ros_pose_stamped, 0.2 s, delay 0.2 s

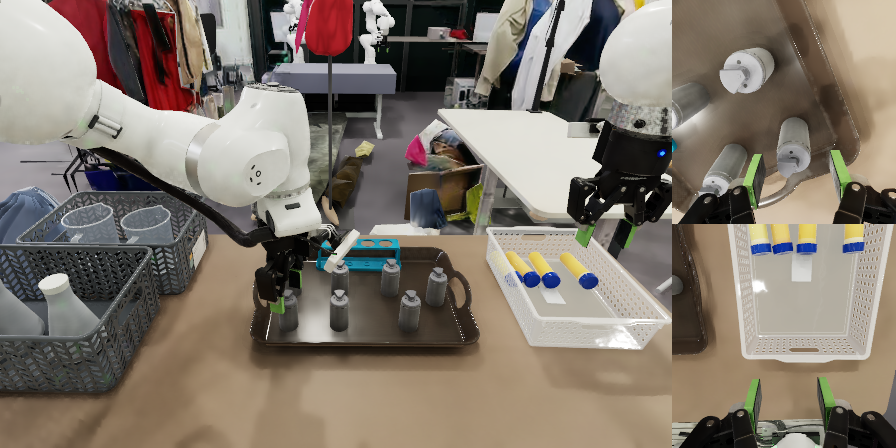R 498 -400 208, -1 1 -100, -1 -100 -1, 54. L 516 85 78, 0 0 -100, -94 34 0, 60. Camera -17 0 532, 86 0 -51, 1 -100 0
right_pose: {position: {x: 0.4980, y: -0.4001, z: 0.2075}, orientation: {x: -1.000, y: 0.004, z: 0.004, w: 0.004}}
right_gripper: {position: 0.0542}
left_pose: {position: {x: 0.5160, y: 0.0852, z: 0.0776}, orientation: {x: 0.574, y: -0.819, z: -0.002, w: 0.001}}
left_gripper: {position: 0.0596}

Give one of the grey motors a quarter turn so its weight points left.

right_pose: {position: {x: 0.4980, y: -0.4001, z: 0.2076}, orientation: {x: -1.000, y: 0.004, z: 0.004, w: 0.004}}
right_gripper: {position: 0.0540}
left_pose: {position: {x: 0.5173, y: 0.0856, z: 0.0623}, orientation: {x: 0.574, y: -0.819, z: 0.001, w: -0.001}}
left_gripper: {position: 0.0590}
